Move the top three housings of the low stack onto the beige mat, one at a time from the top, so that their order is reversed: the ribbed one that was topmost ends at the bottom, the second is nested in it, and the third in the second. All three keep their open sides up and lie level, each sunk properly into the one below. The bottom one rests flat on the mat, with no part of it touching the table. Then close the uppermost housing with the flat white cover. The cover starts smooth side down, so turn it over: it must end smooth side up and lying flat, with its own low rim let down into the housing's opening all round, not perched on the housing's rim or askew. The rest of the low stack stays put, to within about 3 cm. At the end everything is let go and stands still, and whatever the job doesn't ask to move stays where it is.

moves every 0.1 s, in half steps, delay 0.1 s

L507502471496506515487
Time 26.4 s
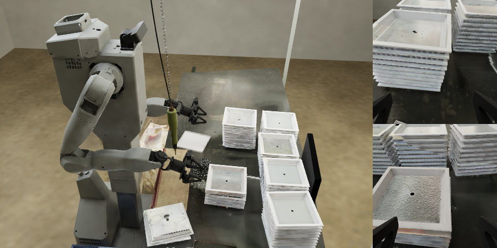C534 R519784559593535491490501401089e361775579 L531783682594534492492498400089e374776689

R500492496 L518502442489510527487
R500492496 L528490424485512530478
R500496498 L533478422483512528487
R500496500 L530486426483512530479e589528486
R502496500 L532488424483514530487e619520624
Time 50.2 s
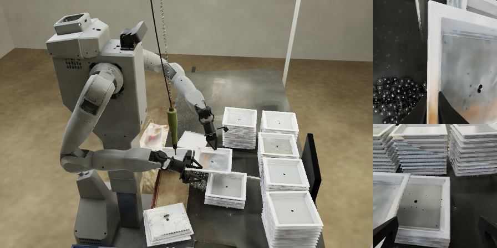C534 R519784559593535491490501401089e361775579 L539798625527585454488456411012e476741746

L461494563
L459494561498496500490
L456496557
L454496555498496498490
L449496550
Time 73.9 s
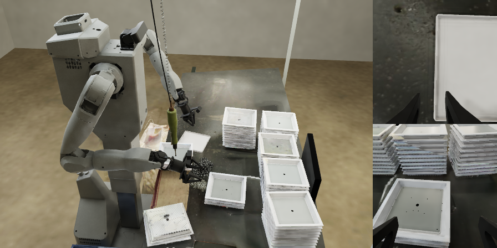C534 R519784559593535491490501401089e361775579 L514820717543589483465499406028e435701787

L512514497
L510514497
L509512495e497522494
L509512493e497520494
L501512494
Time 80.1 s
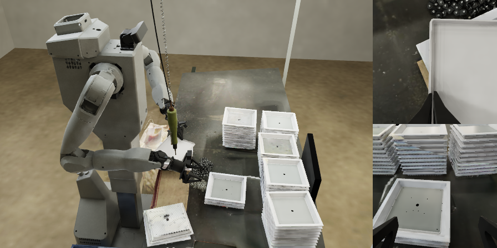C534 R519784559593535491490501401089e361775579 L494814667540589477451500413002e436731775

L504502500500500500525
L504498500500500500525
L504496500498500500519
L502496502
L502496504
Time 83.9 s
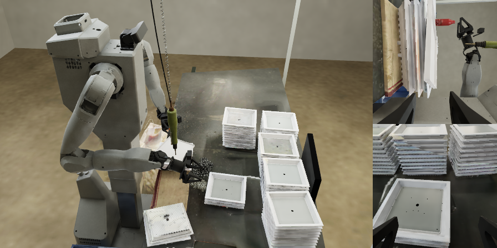C534 R519784559593535491490501401089e361775579 L473813688525507403497400492037e423716784

L496512482489498505500
L498512484491498505500
L496510486492498503500
L497504490
L498504496
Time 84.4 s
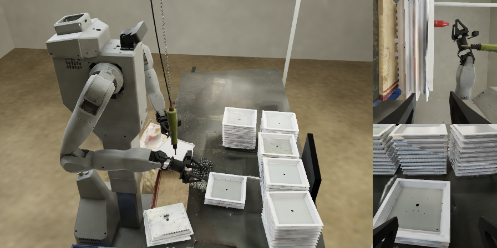C534 R519784559593535491490501401089e361775579 L473815684526500403500400500037e422722782

L498504498
hold
hold
hold
hold
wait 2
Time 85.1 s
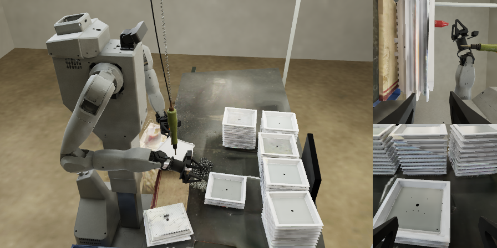C534 R519784559593535491490501401089e361775579 L473816684526500403500400500037e422723781

hold
L504500483
L509500471
L510498465
L509496469
L506496481
L505498487
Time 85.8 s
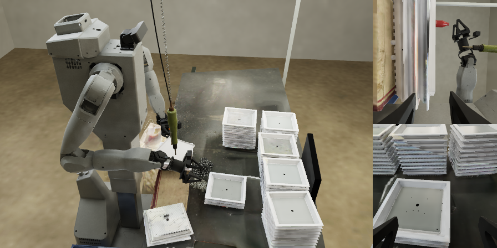C534 R519784559593535491490501401089e361775579 L474816679526500403500400500037e422725780

L507500487
L506498483
L506498479
L506496481
L505498487
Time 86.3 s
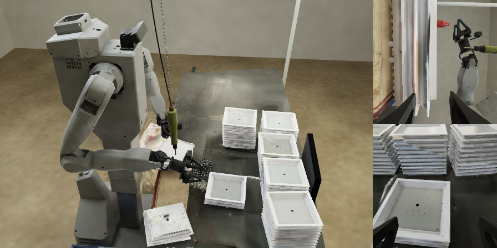C534 R519784559593535491490501401089e361775579 L474816676526500403501400500037e422727779

L503498494500500500463
L504498498500500500463
L504498498500500500476
L502498498500500500490
L502498498500500500490
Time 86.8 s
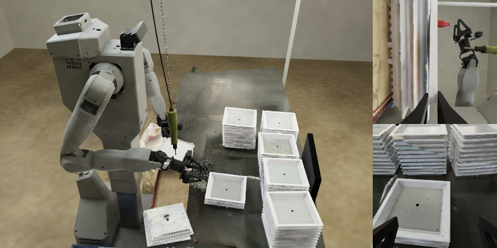C534 R519784559593535491490501401089e361775579 L475816675526501403501400500010e422725780

L502498500500500500490
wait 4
L498460498502498498490
L498420496503496494490
L493398495506490481490
L488416501511484475490
L479426494513480474490
L475426491511482477490
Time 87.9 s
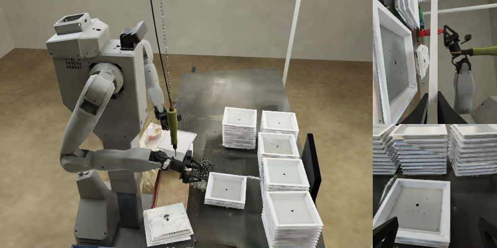C534 R519784559593535491490501401089e361775579 L476798672535502406487401493010e423713785

L476420487509484475490
L479422490511482473490
L484456498526490447490
L486484500525498455490
L496504504534500440490
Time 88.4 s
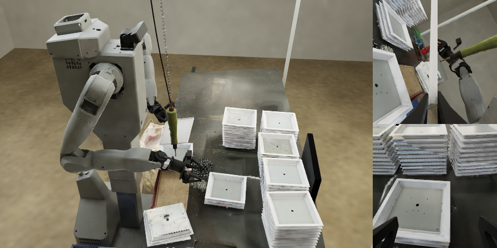C534 R519784559593535491490501401089e361775579 L472781669547500412458412478010e423702788

L500504504547498414490
L494498501556504391490
L498498502561500380490
L498492502569502361490
L498488502577502342490
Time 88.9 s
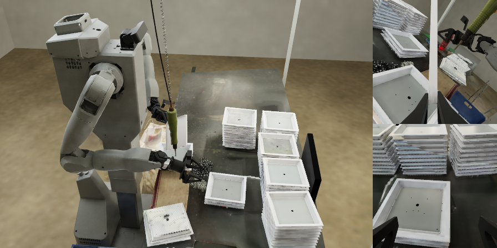C534 R519784559593535491490501401089e361775579 L473784670547505412423453457010e423701788

L500480502584504319490e482506500
L500472502592506296490e480506500
L498468502600508275490e480508500
L496464502609510254490e480508500
L496458502617512235490e482508500
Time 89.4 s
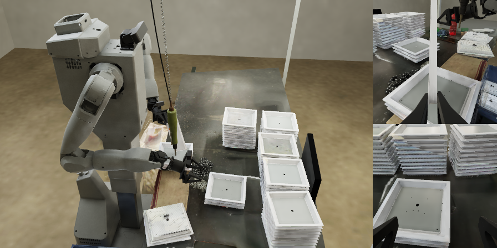C534 R519784559593535491490501401089e361775579 L473787670546511412411505454010e422702788

L484472504613512254490e476514499
L468490506610510274490
L452506505604506297490e457530493
L440518505597504322490e449540490
L430532504586498348490e438550487
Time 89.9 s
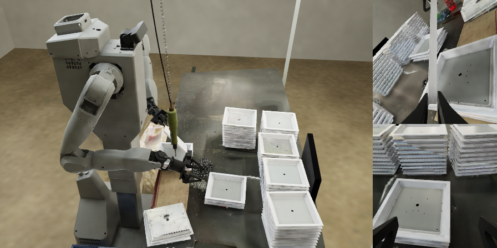C534 R519784559593535491490501401089e361775579 L471791671550517415433570474010e419704788

L424540504573494377490e434554483
L436528501550494412490e442546484
L449530490534492442490e446550482
L468534483517494474490
L490534483508494495490
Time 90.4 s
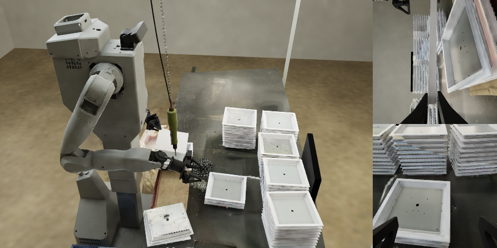C534 R519784559593535491490501401089e361775579 L461799671563515424487599509010e410712785

L503522490504496496490
L505514491
L505512489
L507510487
L507508487
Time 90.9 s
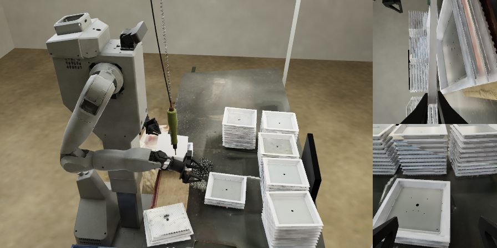C534 R519784559593535491490501401089e361775579 L462804669566516427489599511010e405719782

L505508487
L505510489
L501506492
L498504496e488504497
L496502498e490500499
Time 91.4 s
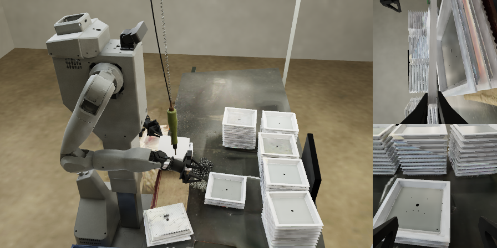C534 R519784559593535491490501401089e361775579 L464805667566515426490599511010e404721781

L494502499
L488504497
L492504499
hold
hold
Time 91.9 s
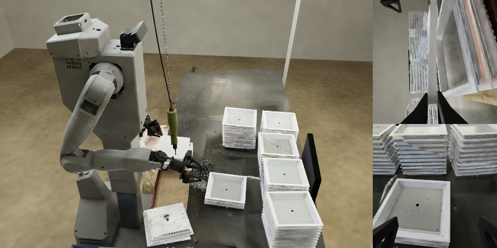C534 R519784559593535491490501401089e361775579 L464805667566515426490599511010e404722781

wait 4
L507502491
L512508485500498500490
L512508485
L513504487
L511504489
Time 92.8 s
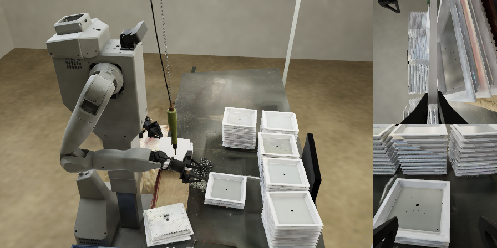C534 R519784559593535491490501401089e361775579 L464806664566515427489599510010e402725779

L513506489
L513504489
L513504489
L509504491
L505502493
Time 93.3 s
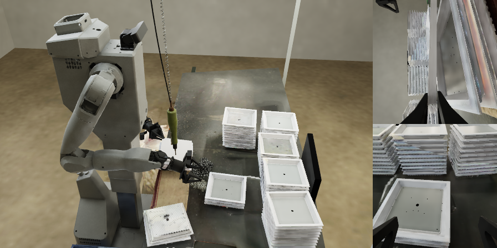C534 R519784559593535491490501401089e361775579 L467807662566515427490599510010e402727778

L504502498
hold
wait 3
L502500500502500500516
L500500500502500500516
L500500500500500500515
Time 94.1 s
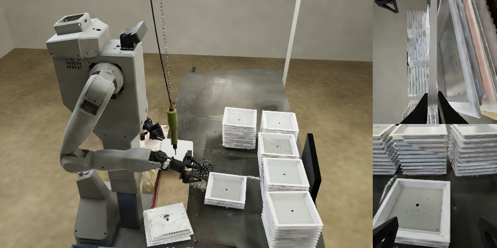C534 R519784559593535491490501401089e361775579 L467807661566515427490599510017e402728778

hold
hold
hold
hold
L500502500513500511500
L502504498525500521500
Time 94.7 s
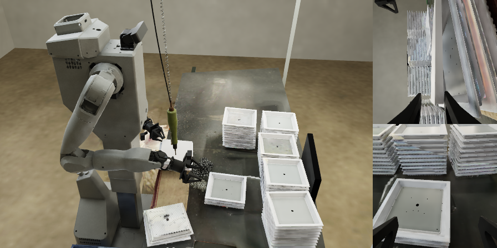C534 R519784559593535491490501401089e361775579 L467808661566517427488598512025e403728778

L504492496529500525508
L508490499529500525508
L508494499529500525509
L508494497527500523505
L510496497527500523507
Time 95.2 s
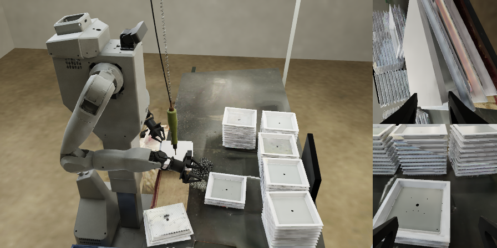C534 R519784559593535491490501401089e361775579 L467810660558550436466586537035e408722781

L509496495527500523505
L509496495529500523507
L509496495529500523505
L508490497513500513500
L500486500
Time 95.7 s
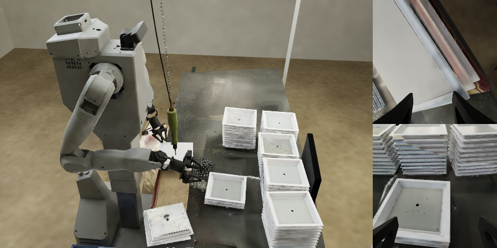C534 R519784559593535491490501401089e361775579 L468811660544576452450565557043e412723781

L489492509
L482498520
L482494522
L479492527
L484494518
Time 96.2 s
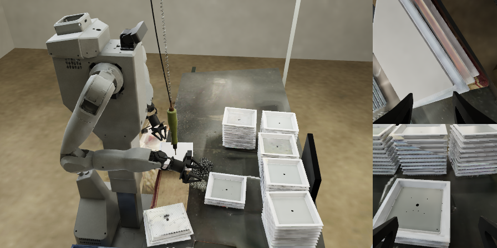C534 R519784559593535491490501401089e361775579 L466809662544576451450565556044e414719783

L480480522502500500516
L477464527500498500516
L478470521500500502510
L490494515
L500502504
